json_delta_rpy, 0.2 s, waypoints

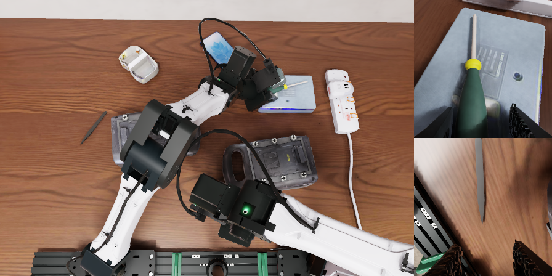R 104 -45 114, -1 -1 -100, 94 -34 0, 36. L 465 -164 46, 21 -79 -58, -96 -27 2, 40. Camera 64 34 792, 33 -1 -94, 0 -100 1

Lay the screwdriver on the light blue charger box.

{"right": {"position": {"x": 0.0, "y": 0.1, "z": 0.0}, "grip": 0.39}, "left": {"position": {"x": -2.1, "y": 4.5, "z": 16.2}, "rotation": {"roll": 0.1, "pitch": -0.1, "yaw": 0.1}, "grip": 0.46}}
